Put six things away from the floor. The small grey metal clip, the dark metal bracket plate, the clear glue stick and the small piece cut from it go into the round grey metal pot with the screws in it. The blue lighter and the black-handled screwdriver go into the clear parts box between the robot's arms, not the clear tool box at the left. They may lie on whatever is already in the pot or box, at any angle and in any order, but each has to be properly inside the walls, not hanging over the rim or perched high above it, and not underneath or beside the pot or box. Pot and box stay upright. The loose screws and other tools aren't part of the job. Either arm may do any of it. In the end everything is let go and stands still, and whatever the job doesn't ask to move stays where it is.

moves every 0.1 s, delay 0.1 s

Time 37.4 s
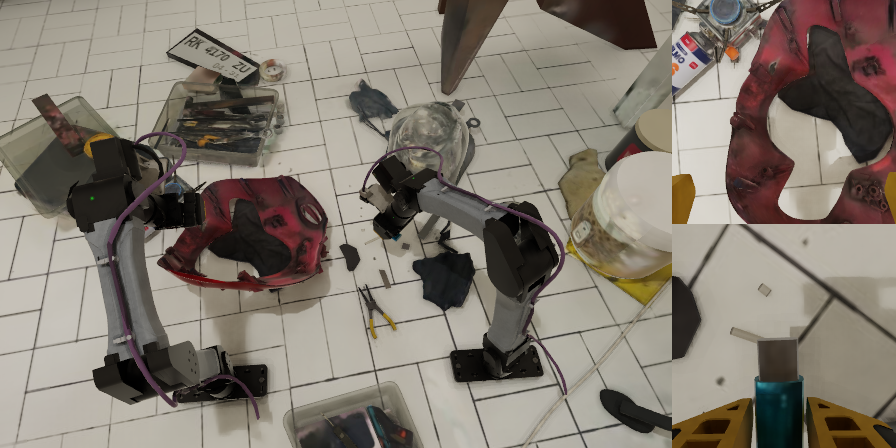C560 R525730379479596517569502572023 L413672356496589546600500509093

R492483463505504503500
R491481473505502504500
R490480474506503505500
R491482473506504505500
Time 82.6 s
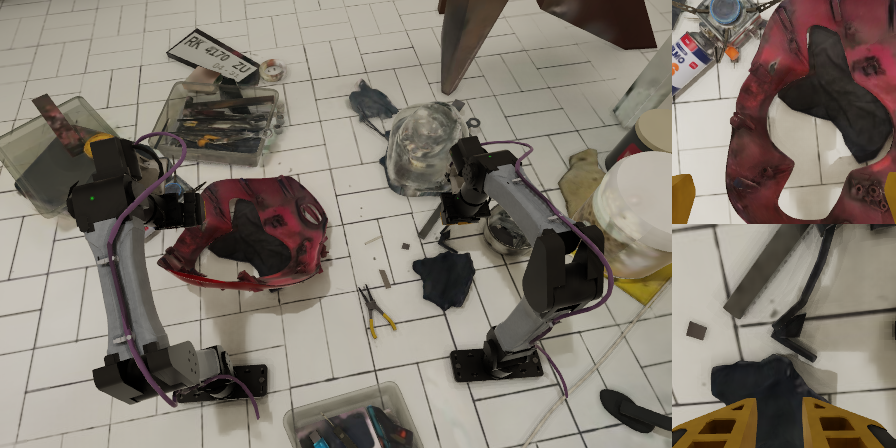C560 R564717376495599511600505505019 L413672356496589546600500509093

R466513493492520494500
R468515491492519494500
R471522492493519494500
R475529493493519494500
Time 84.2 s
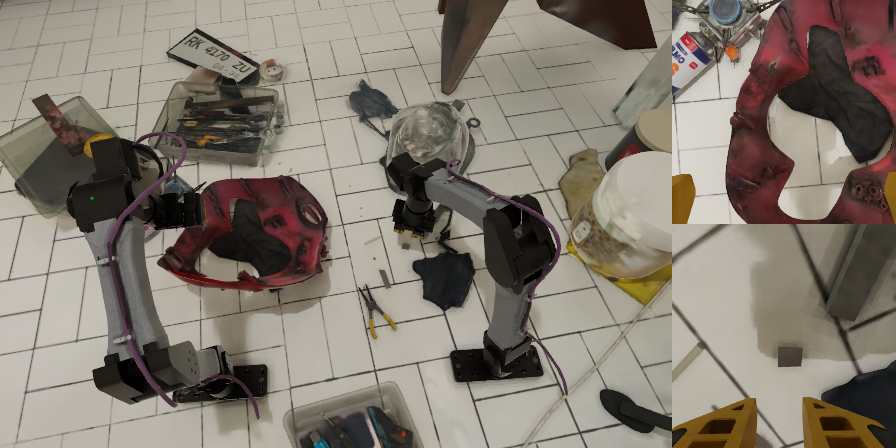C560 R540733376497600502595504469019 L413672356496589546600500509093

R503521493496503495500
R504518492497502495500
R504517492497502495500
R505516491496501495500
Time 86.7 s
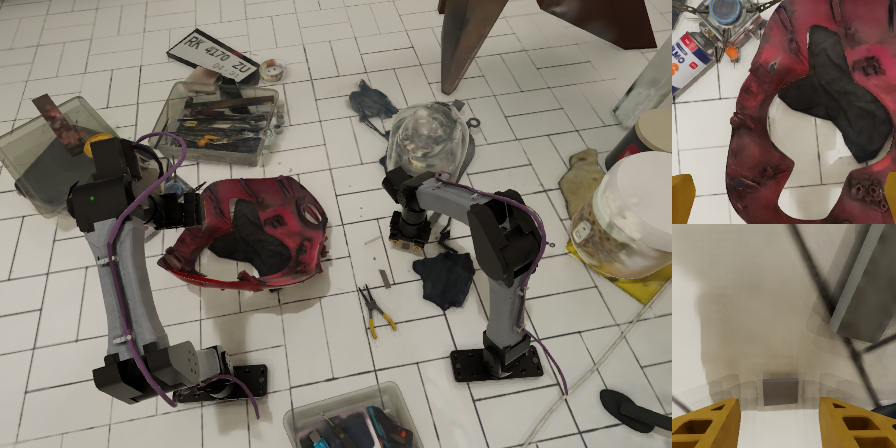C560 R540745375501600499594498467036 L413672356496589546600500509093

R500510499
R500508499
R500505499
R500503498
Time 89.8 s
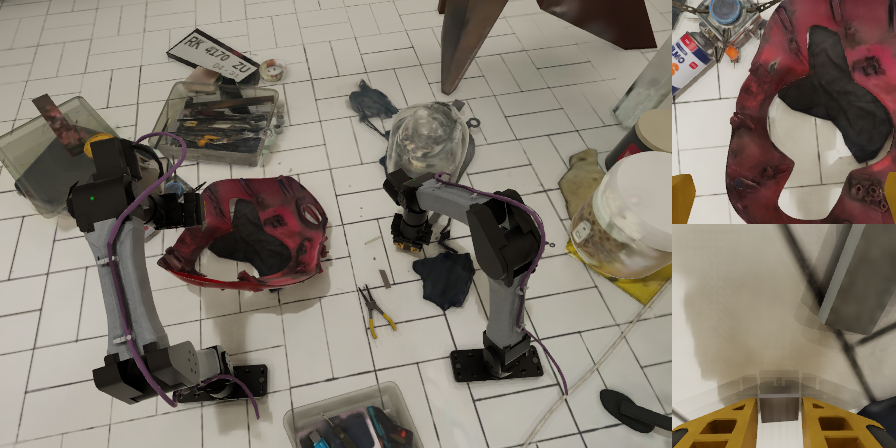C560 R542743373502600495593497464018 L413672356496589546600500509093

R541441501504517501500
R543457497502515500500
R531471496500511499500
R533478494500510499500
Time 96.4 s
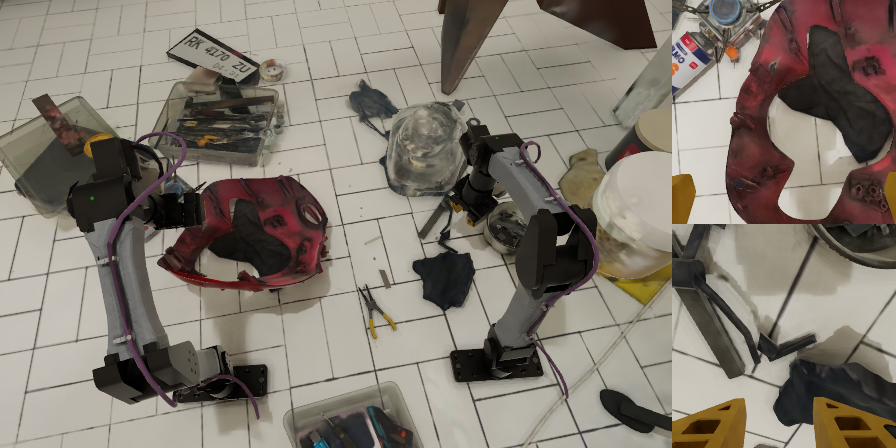C560 R571717379500600501558500419031 L413672356496589546600500509093

R457496491
R457500491496502499500
R456504491495501499500
R457506491494501498500
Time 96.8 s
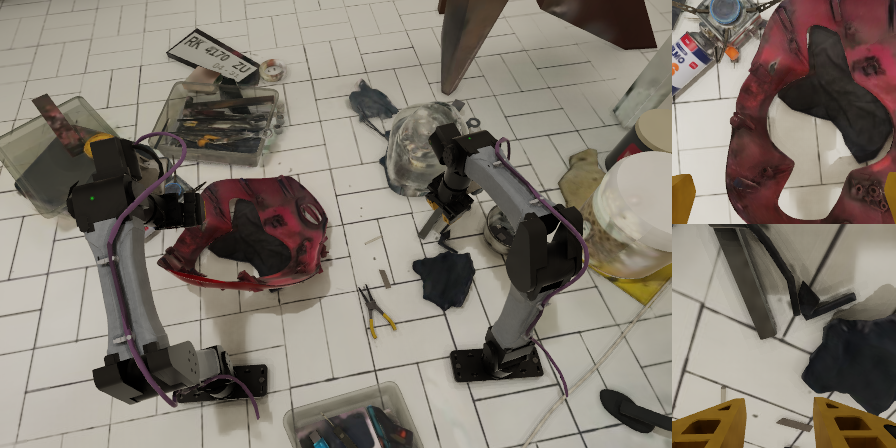C560 R556714380499600504559504419031 L413672356496589546600500509093

R458506491494501498500
R458506491494501498500
R459506490494501498500
R460511490494501497500
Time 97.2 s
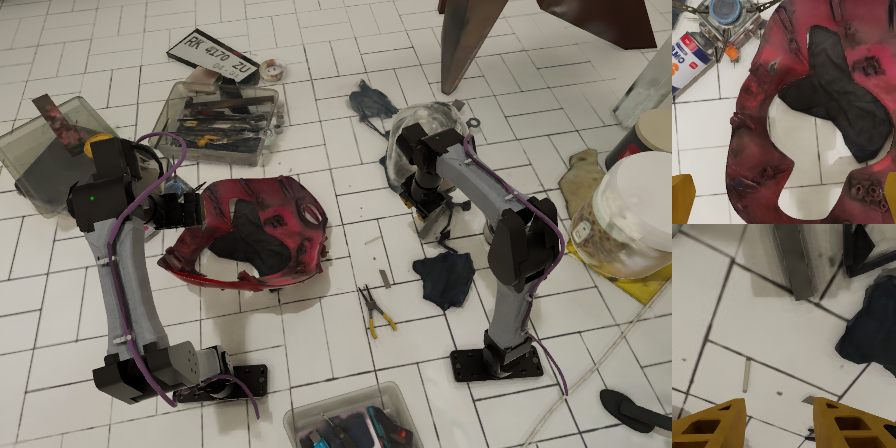C560 R541714381499600504560504420031 L413672356496589546600500509093

R460516490494501497500
R462520489494501497500
R468528489494500497500
R473534490495500497500
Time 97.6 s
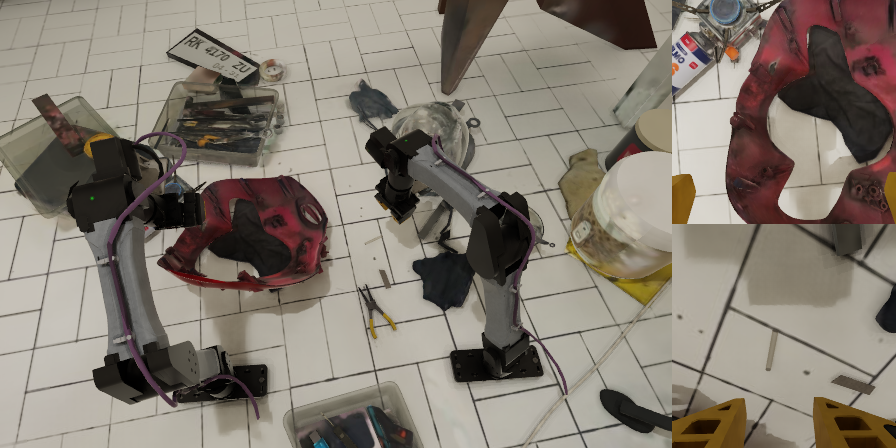C560 R527718381499600503561503421031 L413672356496589546600500509093

R476537493496500497500
R481530497
R487530497
R492528498
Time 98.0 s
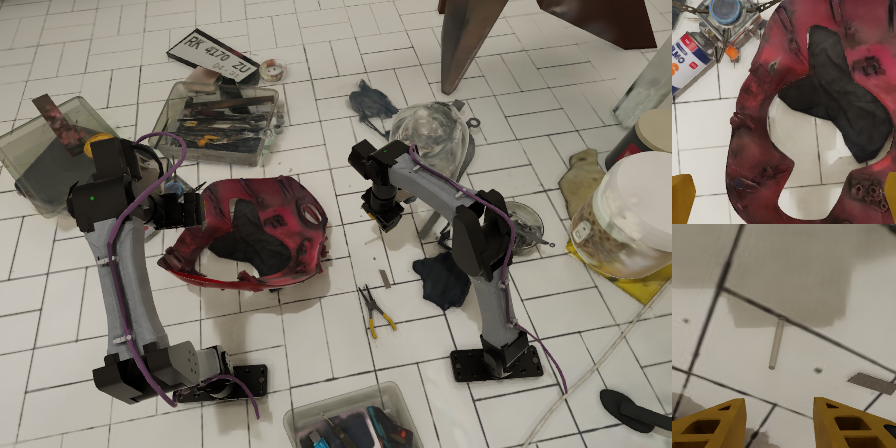C560 R521726380501600500562500421031 L413672356496589546600500509093

R495529496
R496531494497499498500
R497529493497499498500
R497527493497499498500
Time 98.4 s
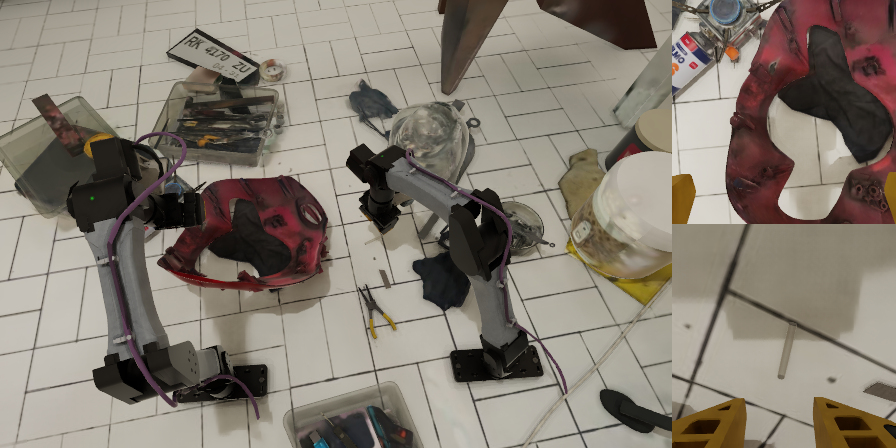C560 R520730381500600501561501421031 L413672356496589546600500509093

R497525492497499498500
R497524492497498498500
R498525491497498498500
R498524490496498498500
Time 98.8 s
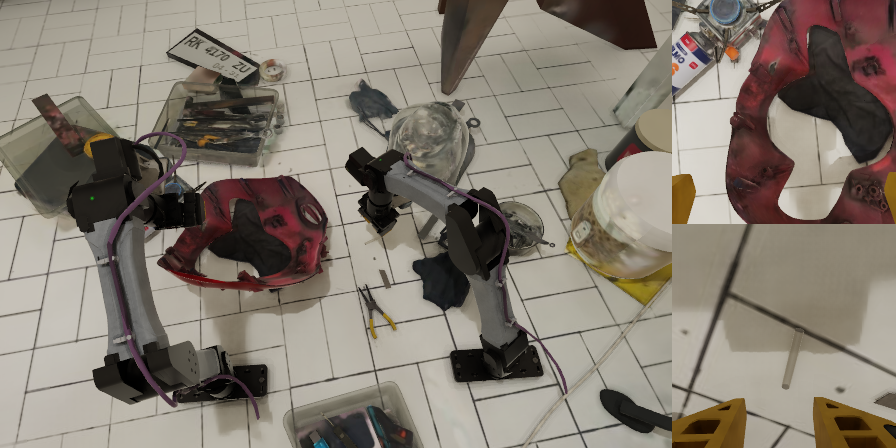C560 R519733382499600502561502421031 L413672356496589546600500509093

R499521491496499497500
R499518491496499497500
R499516490496499498500
R499514491497499498500
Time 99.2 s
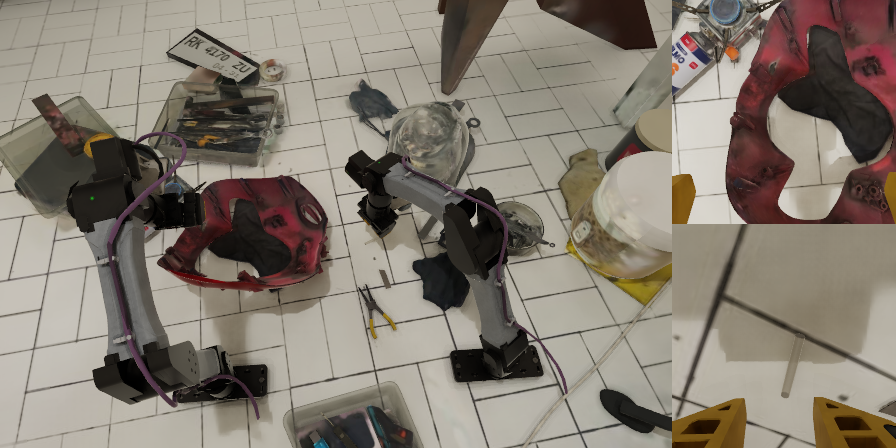C560 R519736382499600502561502421031 L413672356496589546600500509093

R499514490497499498500
R500514490496499498500
R500512491497499498500
R500508494498499498500
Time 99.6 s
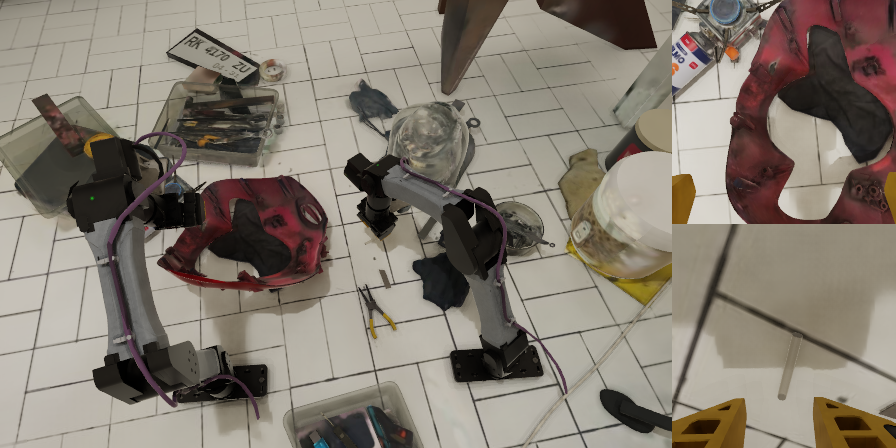C560 R519738381500600501562500421031 L413672356496589546600500509093

R501504497
R500501499
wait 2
R500506499
R500512499
R500515499
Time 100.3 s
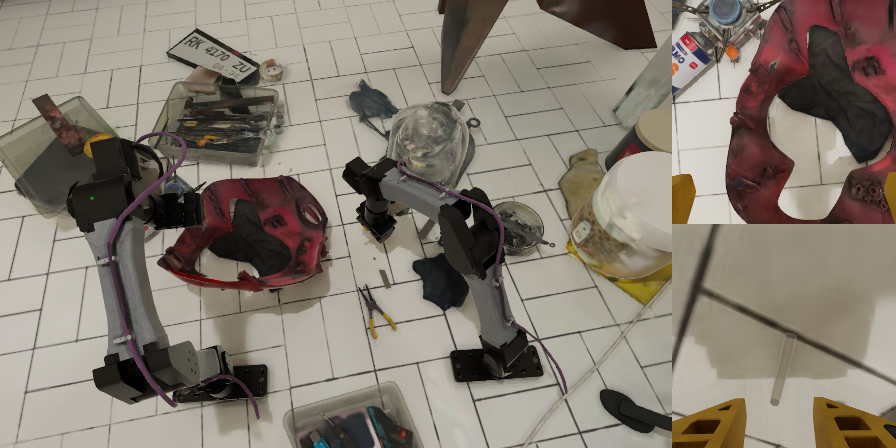C560 R519740379501600499562499422030 L413672356496589546600500509093

R499514499
R497511500
R497509501
R497506502
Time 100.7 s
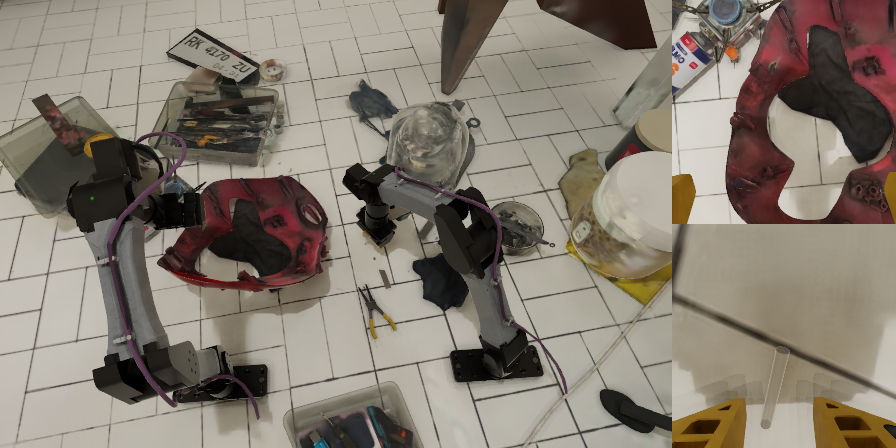C560 R519744379502600498562497422030 L413672356496589546600500509093

R498507502
R499508501
R499507501
R499505500
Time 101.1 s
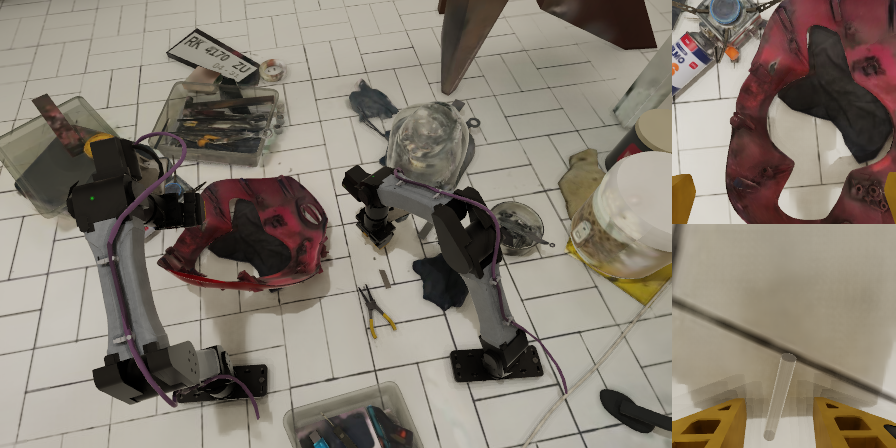C560 R519746379502600499562498422030 L413672356496589546600500509093

R499502501
hold
hold
R499501501500500501495
R499500501500500501495
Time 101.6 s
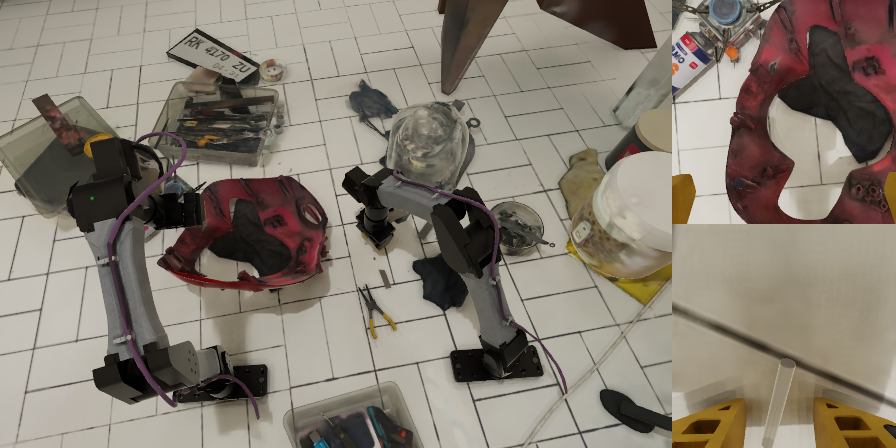C560 R519747379502600499562498422029 L413672356496589546600500509093

R500500500500500500492
R500500499499500500492
R501500499499500500492
R501500498499500500492
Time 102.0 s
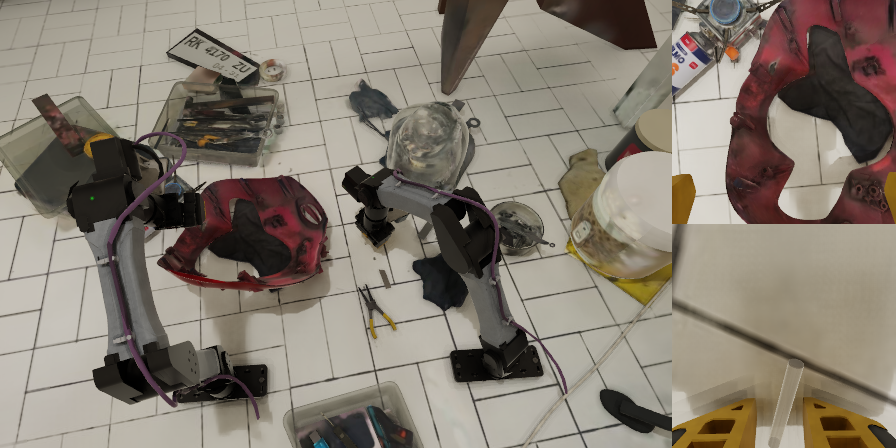C560 R518747379501600500562499422019 L413672356496589546600500509093

R501500498499500500493
R502500498499500500494
R502500497499500499495
R502500497498500499495
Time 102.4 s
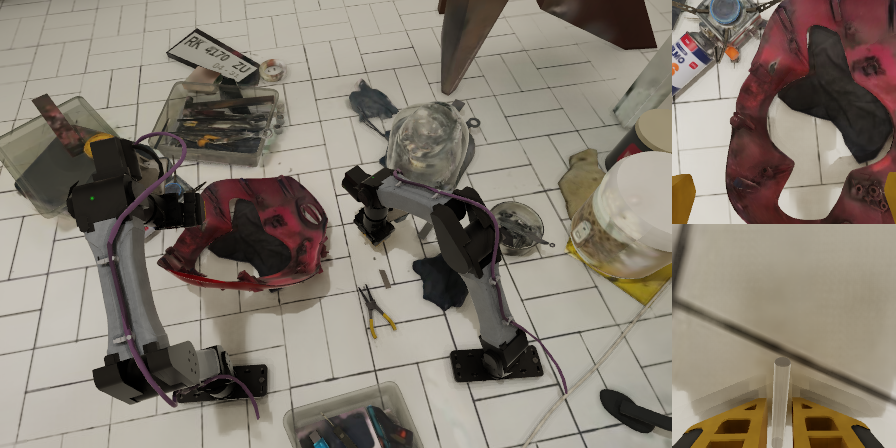C560 R518747380500600500562500422008 L413672356496589546600500509093

R502500497498500499495
R502500497498500499495
R502500497498500499495
R502500497499500499506
R502500497
R502500497
R502500497
R502500497
R503484497499498499500
R505467497499496499500
R514448498499492500500
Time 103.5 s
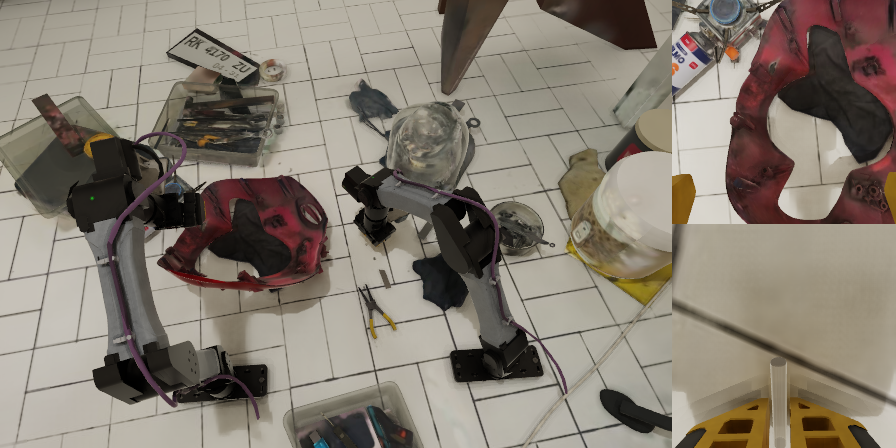C560 R519747378503600498562497422006 L413672356496589546600500509093

R518431506503488503500
R526433508506486506500
R534440509507486507500
R538453508507487506500
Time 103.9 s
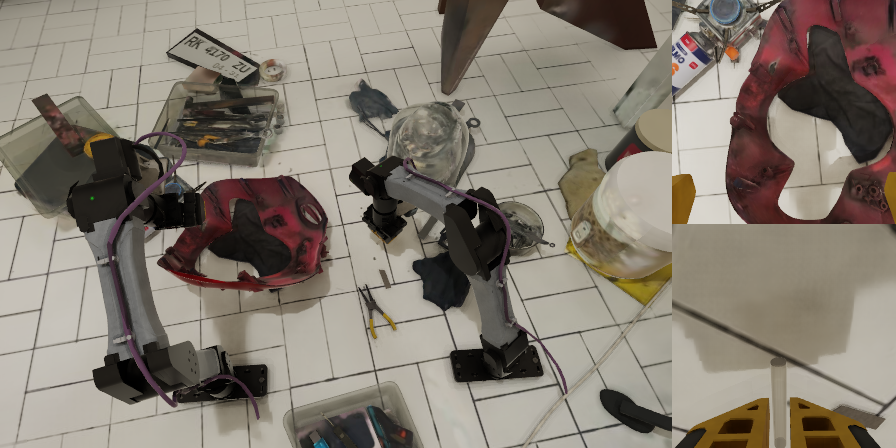C560 R526735376506600493568491428006 L413672356496589546600500509093

R541470504505486505500
R541480504505486504500
R541484505506485505500
R525483509508488506500
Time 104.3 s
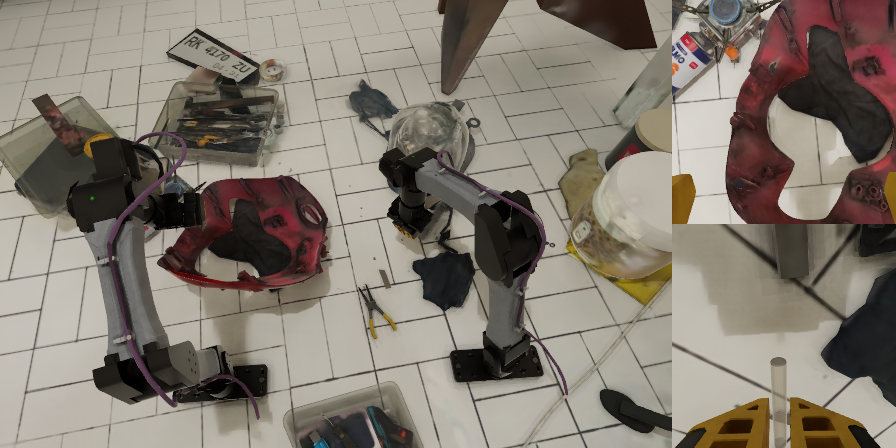C560 R541729373506599491574490434006 L413672356496589546600500509093

R524483512509488506500
R526484513510487507500
R534485512510486506500
R524485516511489506500
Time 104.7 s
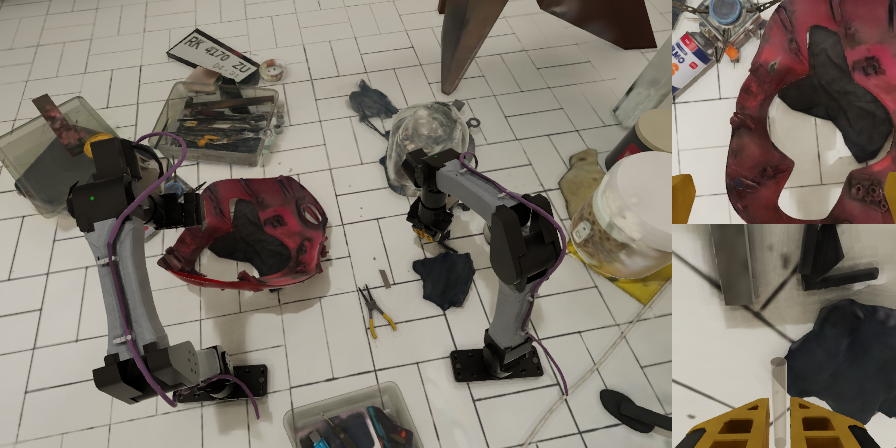C560 R553728370506599488580488441006 L413672356496589546600500509093

R523485519512488507500
R527487519512487506500
R535488517512486506500
R526486520513490506500
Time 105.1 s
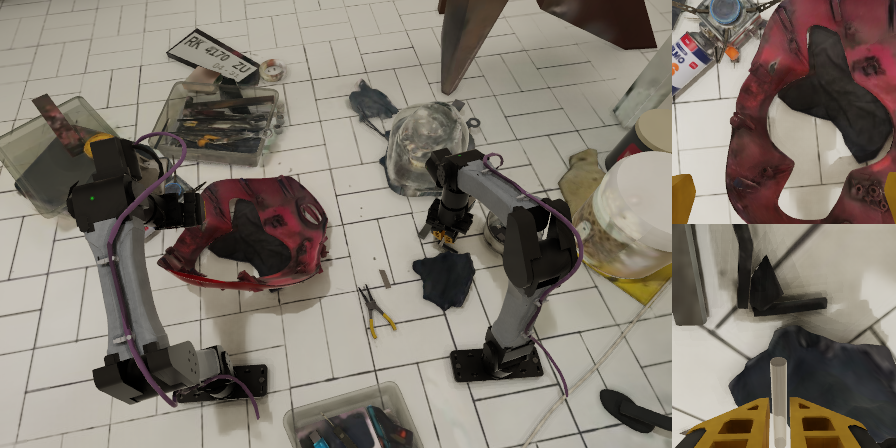C560 R563728369504599486584489447006 L413672356496589546600500509093

R525486522514488505500
R528487523514487505500
R536488523514486504500
R529488523514489504500
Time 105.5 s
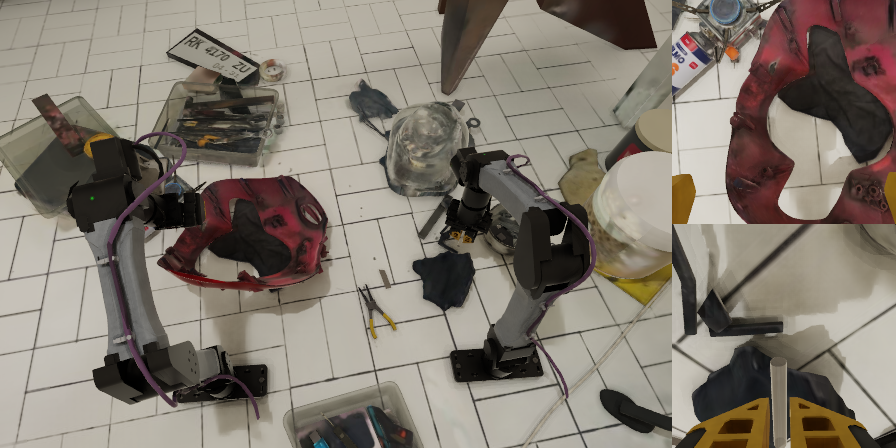C560 R574727369502599486588491453006 L413672356496589546600500509093

R528488526514488503500
R531488528514486503500
R538488530514486502500
R531488530514489502500
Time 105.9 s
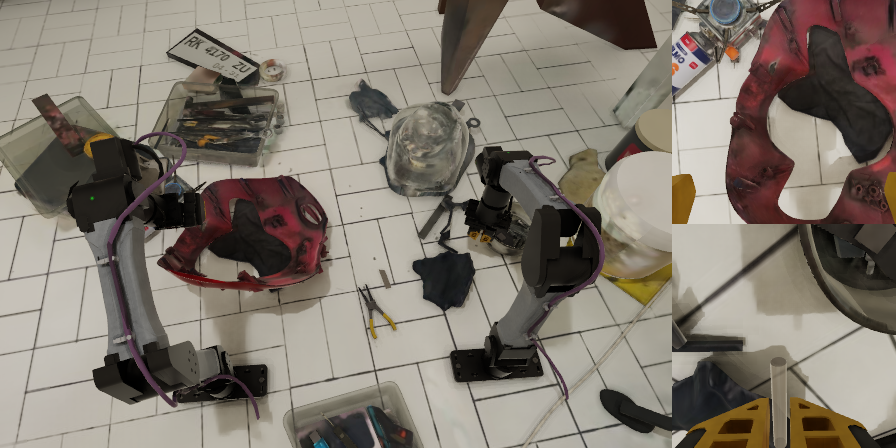C560 R584727369500599486591494459006 L413672356496589546600500509093

R530492533515488501500
R532497537514486501500
R537501539514486500500
R532500538514489500500
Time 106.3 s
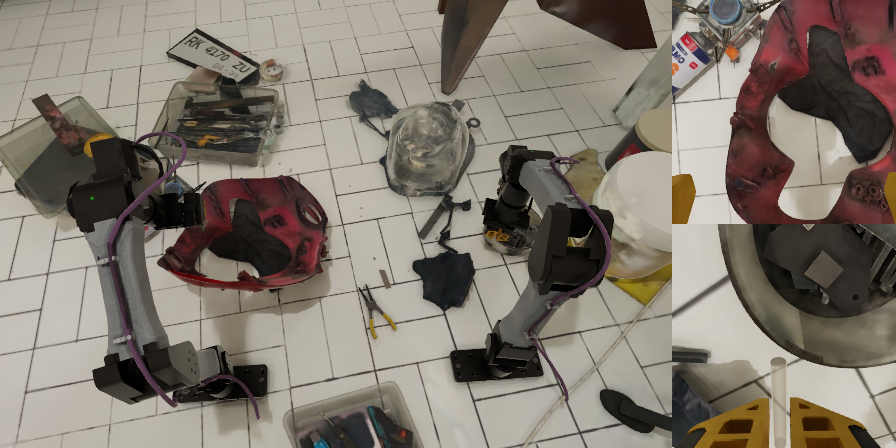C560 R594728370498599487594497466006 L413672356496589546600500509093

R522505535514489499500
R514507533514490499500
R512510532514491498500
R511511530513493498500
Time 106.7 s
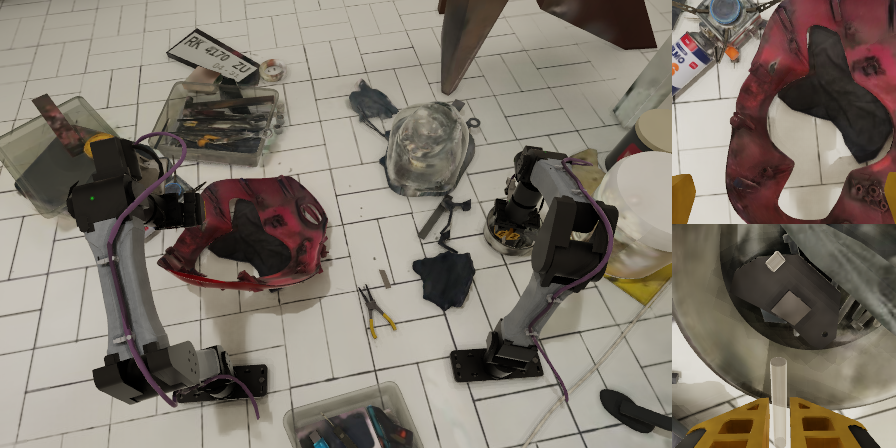C560 R600731373498599488596499473006 L413672356496589546600500509093

R511511526512494498500
R511509525511495499500
R511509524511496498500
R512511524511496498500
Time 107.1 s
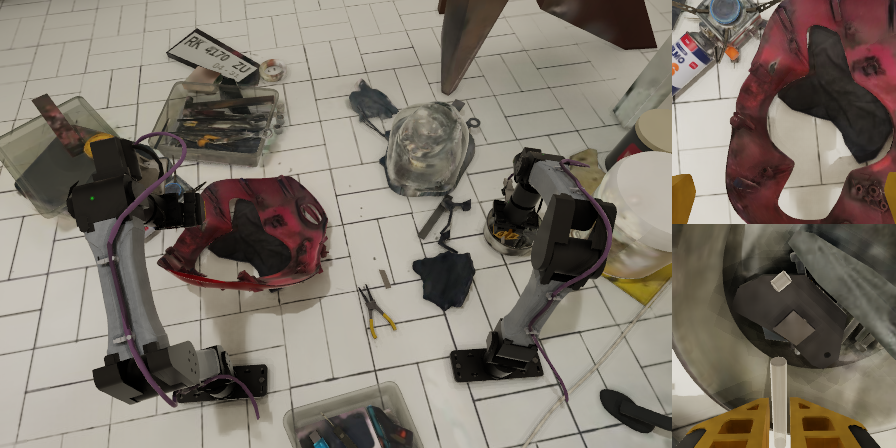C560 R601734374497599489597500477006 L413672356496589546600500509093

R513514524511497498500
R514516523510497498500
R514515523510497497500
R514515523510497497500
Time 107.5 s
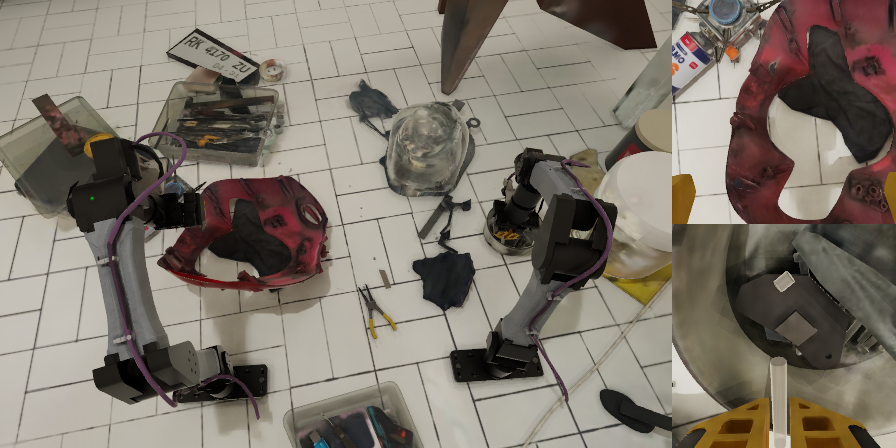C560 R600734374496599490598502478006 L413672356496589546600500509093

R514515522510498496500
R514515522510498496500
R514515523510498496500
R514515523510498496500
R514515523510498496500
R514515523510498496500
R514515522510498496500
R514515522510498496500
R514515523510498496500
R514515522510498496500
R514515523510499496500
R500500500500500500500
hold
R501501503
R502501503
R503494504504498499500
R504488506507496498500
R508487513509488498500
R511485520512481498500
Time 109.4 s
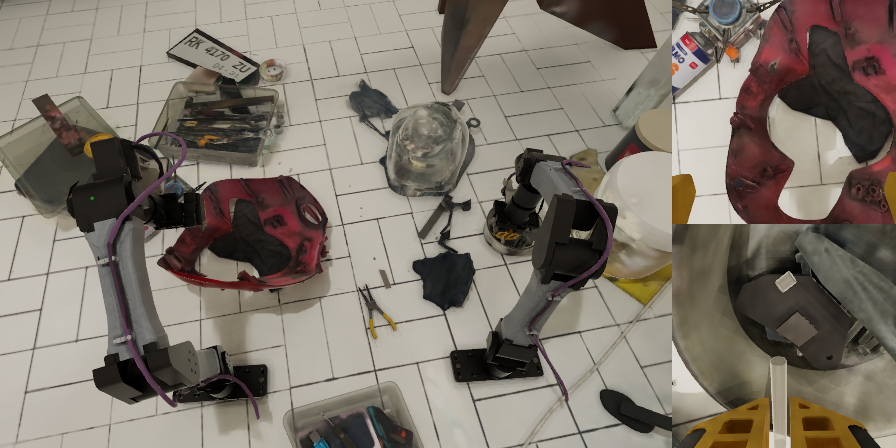C560 R600734374495599490598502480006 L413672356496589546600500509093

R514488524512475498500
R515491529513472497500
R514496529513473497500
R512501527512476497500
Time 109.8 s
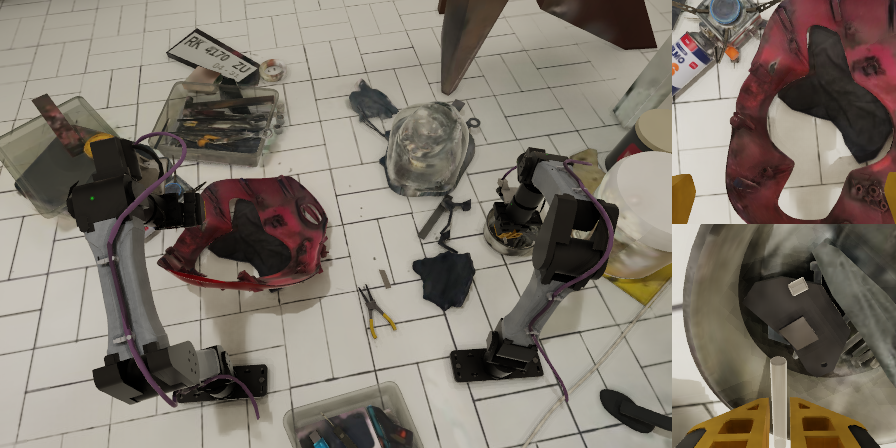C560 R601733374495599490600505500006 L413672356496589546600500509093

R512505526512480497500
R511505526512484496500
R511506524511489496500
R511507522510493496500
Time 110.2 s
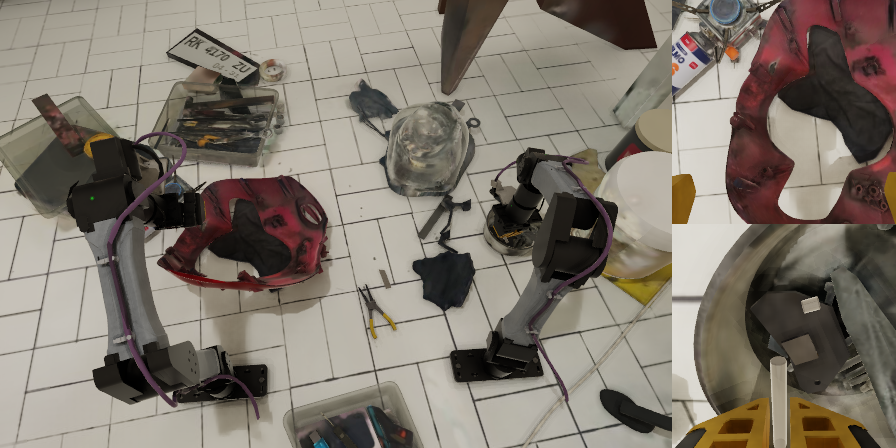C560 R602735376496600491598506517006 L413672356496589546600500509093

R510508521510496496500
R510508521510497496500
R510505521511497496500
R510502522511497496500
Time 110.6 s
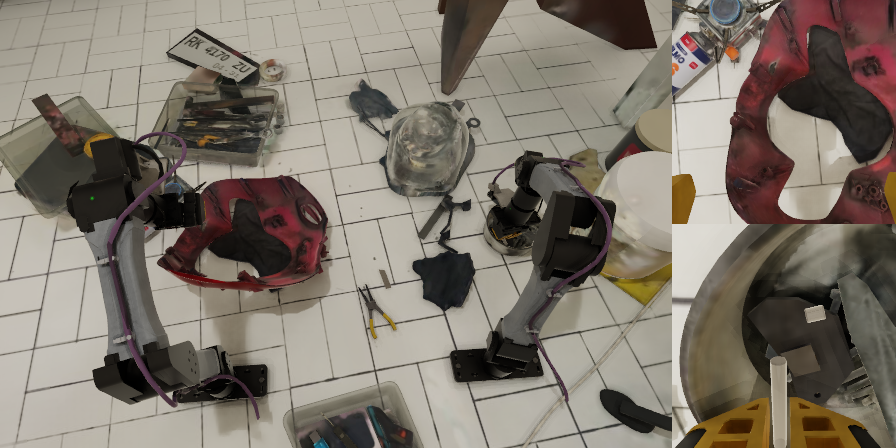C560 R602738376496599491598506520006 L413672356496589546600500509093

R510500521510498496500
R509499520510498496500
R509499520510498496500
R509499520510498496500
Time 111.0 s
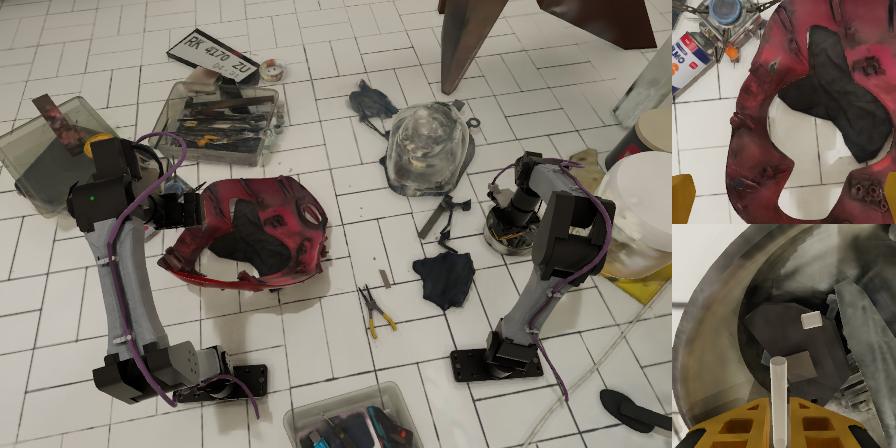C560 R602738376496600492598505521006 L413672356496589546600500509093

R508498519509498497500
R507497516508499497500
R505497512506500498500
R503497508504500499500
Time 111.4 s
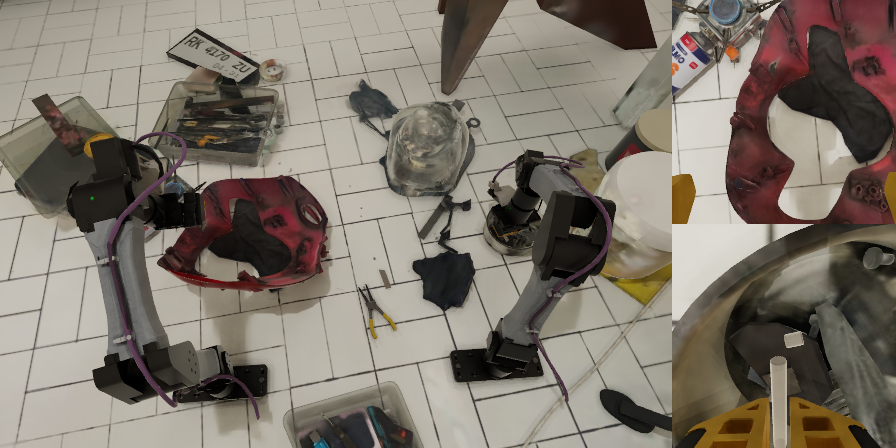C560 R604739379499600497597502522006 L413672356496589546600500509093

R502497505
R501497502
R500497501
R499497501
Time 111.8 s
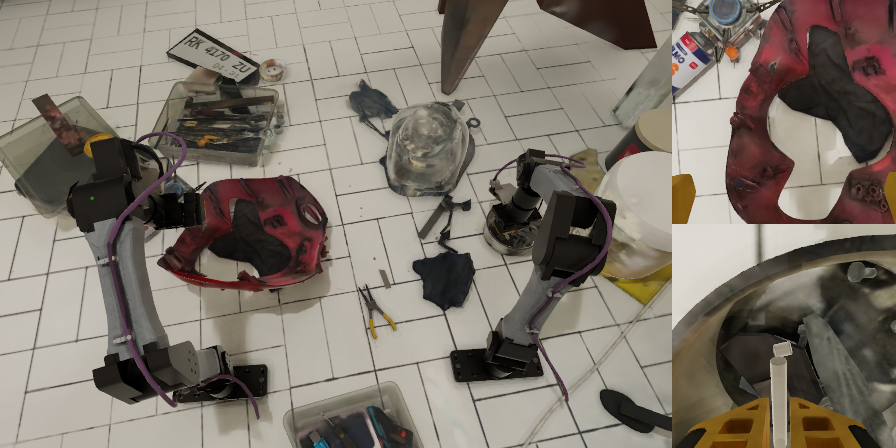C560 R605739381500600499597500523006 L413672356496589546600500509093

R499497501
R499497501
R499497501
R499497501
R499497501
R499497501
R499498501
R500498501
R500498501500500500514
R499498501500500500511
R499498500500500500506
R499500498
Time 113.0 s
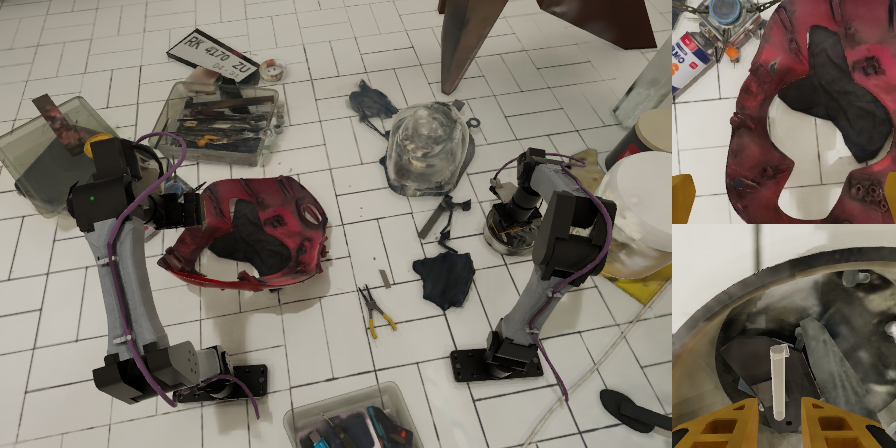C560 R605738382500600500597500523018 L413672356496589546600500509093

R500500497
R500500498
R499484498503500501500
R499468498507500502500
R498447498514500504500
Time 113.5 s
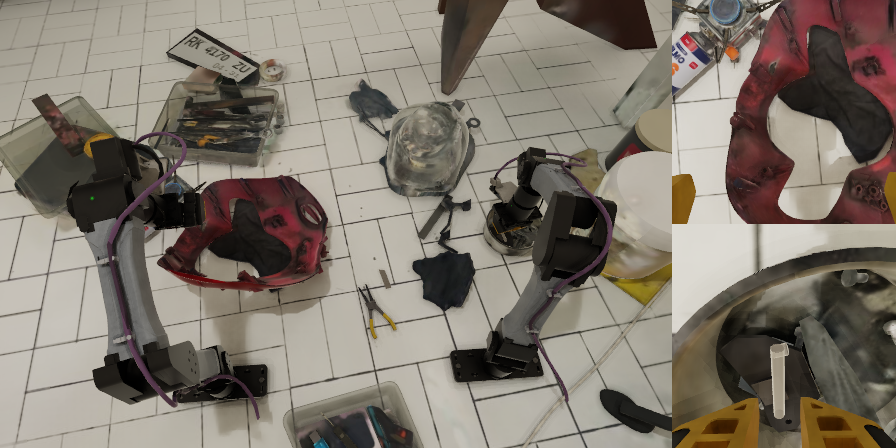C560 R605737381500600501597499523017 L413672356496589546600500509093

R499435498519500506500
R497432495518499507500
R493435491514498507500
R490459486507497507500
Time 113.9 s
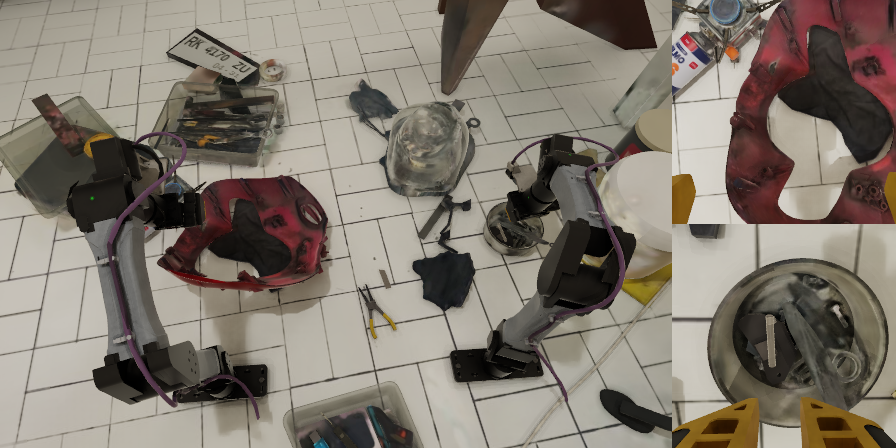C560 R606716381500598521598495520017 L413672356496589546600500509093

R489483482502497506500
R490500481498498505500
R491507483498498505500
R492509485498498504500
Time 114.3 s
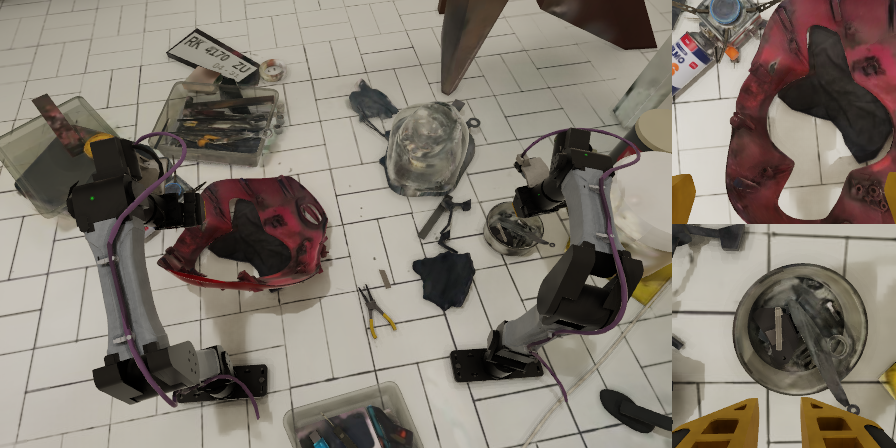C560 R605706377499596526598496521017 L413672356496589546600500509093

R493508488499498504500
R493506490499499504500
R494507490499499504500
R494507490499499504500
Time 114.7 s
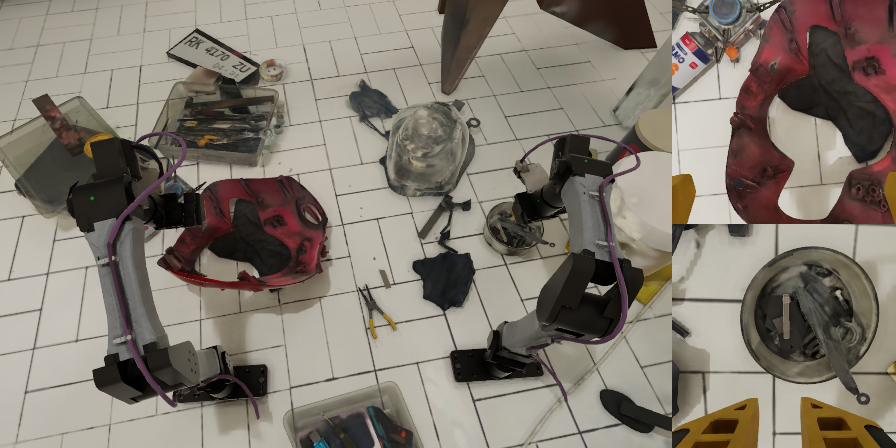C560 R604707373498597526598496521017 L413672356496589546600500509093

R494507492499499504500
R495506495499499503500
R495507497499499503500
R495507498499499503500
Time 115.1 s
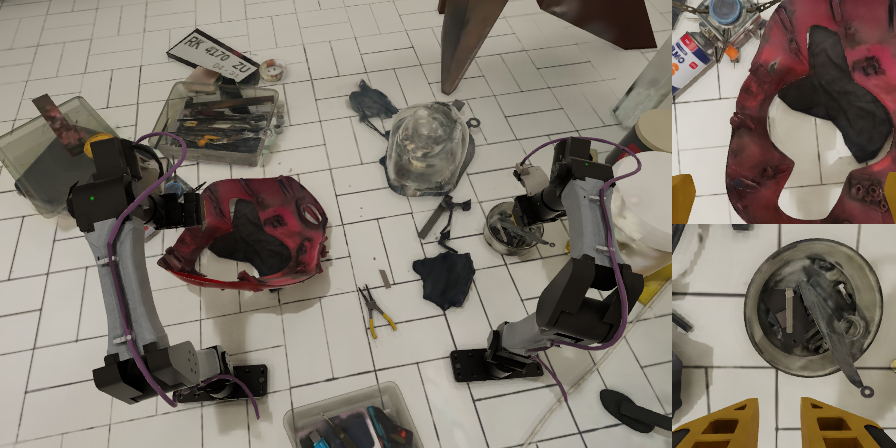C560 R603707371498597525598497521017 L413672356496589546600500509093

R495507498499499503500
R496507498499499503500
R496506499500499503500
R497503501
R499501502
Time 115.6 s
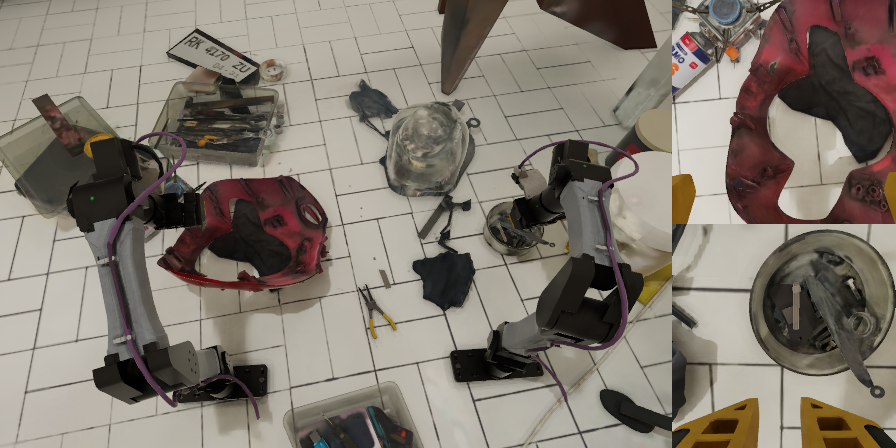C560 R602708370496597524598499521017 L413672356496589546600500509093

R500499502
R501499502
hold
hold
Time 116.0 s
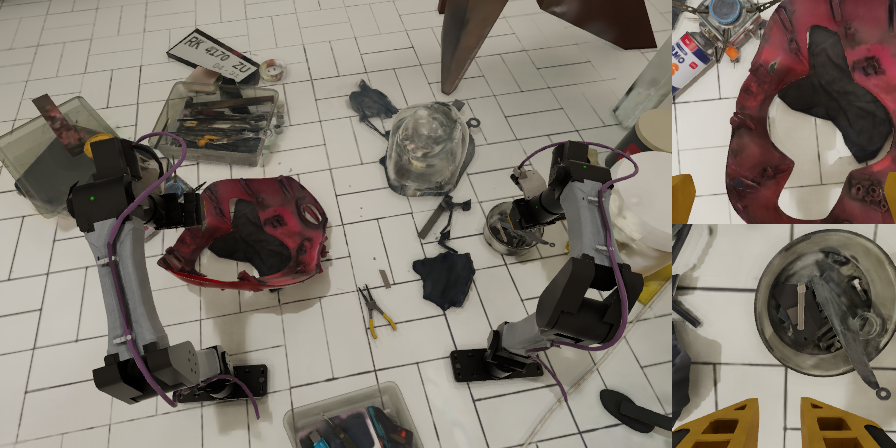C560 R601709370494597524598501522017 L413672356496589546600500509093

hold
hold
hold
hold
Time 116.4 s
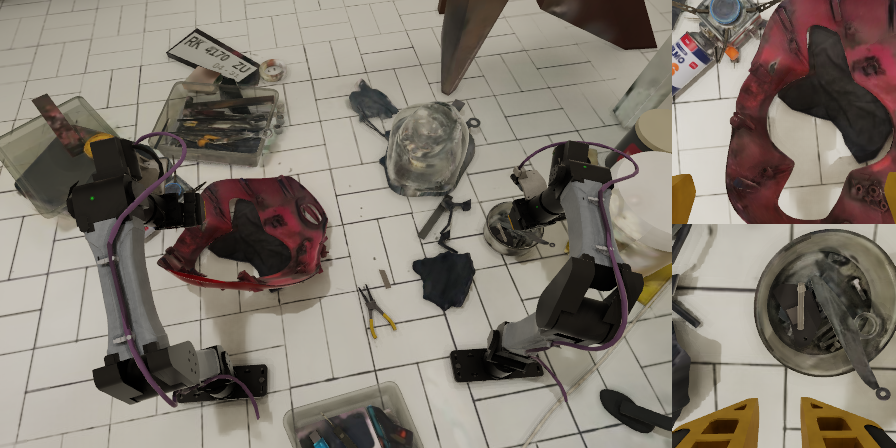C560 R602709370494597524598501522017 L413672356496589546600500509093

hold
hold
hold
hold
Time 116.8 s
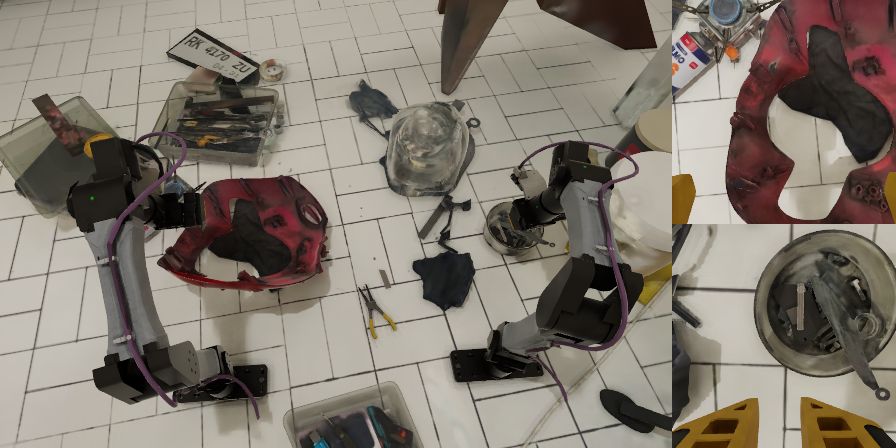C560 R602708370494597524598500522017 L413672356496589546600500509093

hold
hold
hold
hold
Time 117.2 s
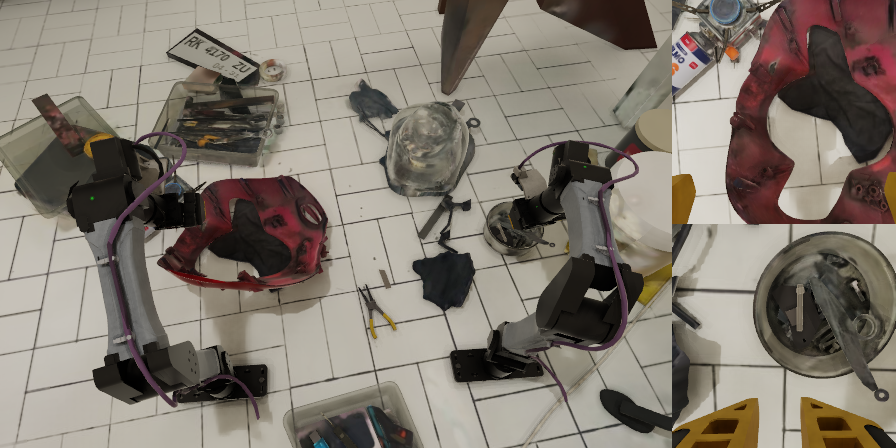C560 R602708370494597524598500522017 L413672356496589546600500509093

done
